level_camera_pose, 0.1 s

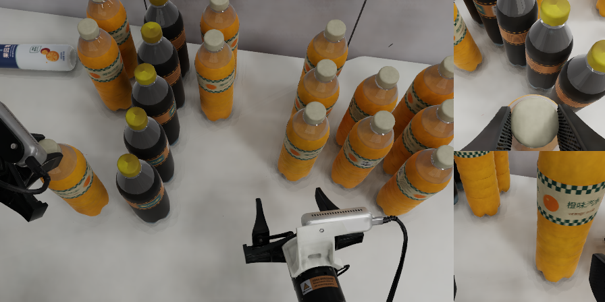R 93 706 189, -16 39 91, 98 0 18, 84. L -230 579 221, 47 74 48, 71 0 -70, 29. Camera 865, 0 93 36, 100 0 0
R523677297484539591598500518084 L442645305547574548571500430029

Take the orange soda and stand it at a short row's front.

R525677303501536593600500499083 L444649324539575553581500441016
